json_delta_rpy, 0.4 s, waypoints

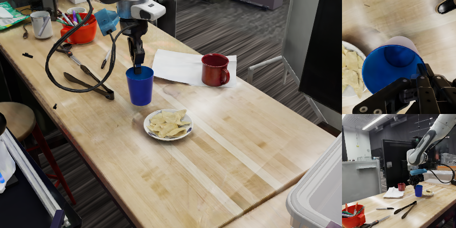R 461 -24 113, -4 -7 -100, 41 91 -8, 4. Camera -95 -855 690, 51 62 -60, 77 -64 0

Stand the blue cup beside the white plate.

{"arm": {"position": {"x": -0.9, "y": -2.9, "z": -21.0}, "rotation": {"roll": -0.2, "pitch": 0.1, "yaw": -1.1}, "grip": 0.00}}
